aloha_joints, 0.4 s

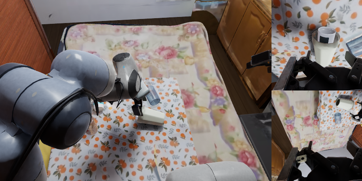R joints 2 -49 -40 -133 -2 109 -26, 326 -494 457, 46 24 -85, 2 96 29, 88. L joints -47 14 10 -129 -32 146 97, 427 -116 111, -6 -26 -96, 95 -30 2, 88. Camera -127 -25 958, 62 -6 -78, -10 -100 0
[-0.817, 0.247, 0.167, -2.255, -0.558, 2.546, 1.684, 1.00, 0.029, -0.861, -0.690, -2.323, -0.034, 1.910, -0.449, 1.00]

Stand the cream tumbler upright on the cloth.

[-0.828, 0.252, 0.144, -2.215, -0.581, 2.518, 1.640, 1.00, 0.029, -0.861, -0.690, -2.323, -0.034, 1.910, -0.449, 1.00]
